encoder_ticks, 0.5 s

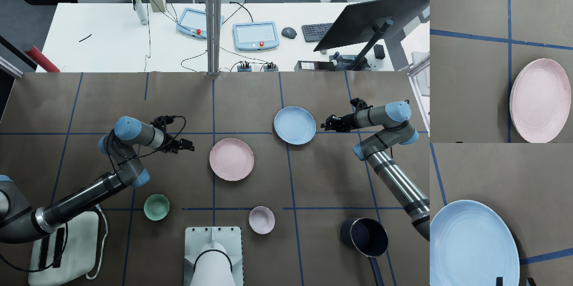R joints 69 -77 64 -21 142 77, 592 -566 97, 17 43 -89, -32 -83 -46, 29. L joints -41 -117 -98 -129 -129 -78, 451 122 179, -1 -52 -86, -1 -86 52, 88. Camera 192 -5 1068, 31 0 -95, -1 -100 0
2832,1174,2781,1805,3669,2924,29,1579,716,938,581,584,1160,88

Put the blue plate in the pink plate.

2763,1248,2589,2018,3612,3019,29,1579,716,938,581,584,1160,88
